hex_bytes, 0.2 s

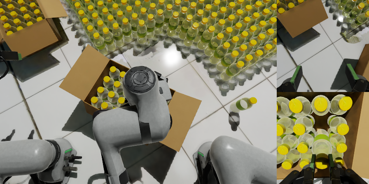R -1 695 133, 2 100 0, 88 -1 -47, 30. L -486 555 297, 3 90 44, 100 -4 1, 90. Camera 925, -3 96 28, 100 3 0

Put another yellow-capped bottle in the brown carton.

7F780390B800800800FF3800800800800800800018
